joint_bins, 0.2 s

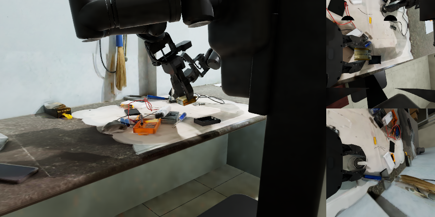R joints -24 -38 21 -89 -3 30 67, 531 -172 39, 23 67 -71, 94 -33 -1, 48. L joints -80 60 -87 -150 59 64 -23, 211 50 116, -8 -43 -90, -98 18 0, 51. Camera -558 824 351, 74 -63 -25, -65 -76 0

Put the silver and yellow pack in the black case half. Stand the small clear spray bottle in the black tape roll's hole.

134 119 120 120 123 129 133 123 128 128 128 128 128 128 128 19
